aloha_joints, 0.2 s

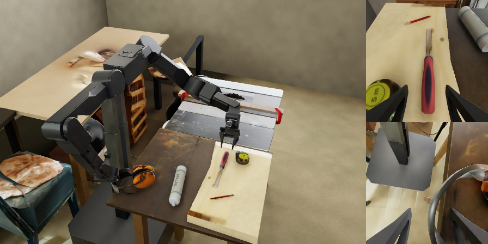R joints -13 90 94 -111 9 1 -11, 60 -352 33, 8 54 -84, 97 16 20, 53. L joints 51 -11 -42 44 21 -67 -16, 536 -2 103, 6 -83 -56, -100 -7 -1, 53. Camera 832 -1461 1262, -29 77 -56, 94 35 0
[0.890, -0.199, -0.727, 0.763, 0.370, -1.178, -0.286, 0.53, -0.218, 1.564, 1.635, -1.943, 0.160, 0.015, -0.199, 0.53]

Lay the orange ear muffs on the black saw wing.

[0.880, -0.215, -0.723, 0.767, 0.375, -1.183, -0.280, 0.54, -0.216, 1.564, 1.637, -1.941, 0.162, 0.015, -0.198, 0.54]
